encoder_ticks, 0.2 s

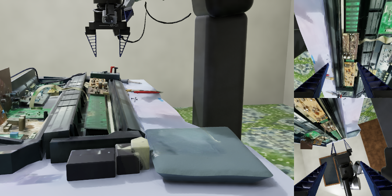R joints -11 -57 9 -82 -125 84 4, 287 -213 280, 0 89 -46, -96 12 24, 89. L joints -62 24 -60 -93 56 92 -74, 322 1 179, 1 0 -100, 100 0 1, 77. Camera 354 1136 259, -14 -97 -20, -99 14 0
1922,1395,2154,1118,626,2999,2097,89,1348,2324,1370,994,2690,3091,1202,77

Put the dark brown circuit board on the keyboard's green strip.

done
